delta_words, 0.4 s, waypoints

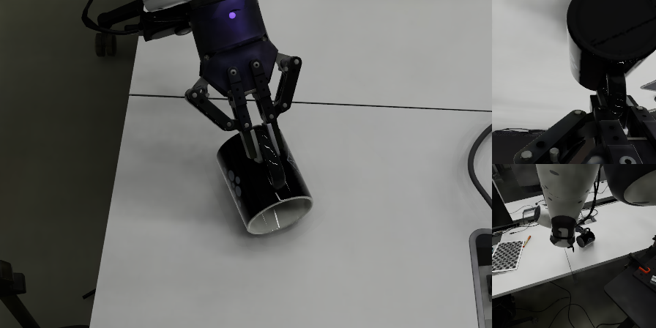R 20 693 467, 29 67 -68, 93 -3 37, 15. Camera 806, 0 84 54, 100 0 0

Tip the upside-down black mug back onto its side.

R right 2 down 9 near 2 tipnear 1 cw 1 tipleft 1 close 10
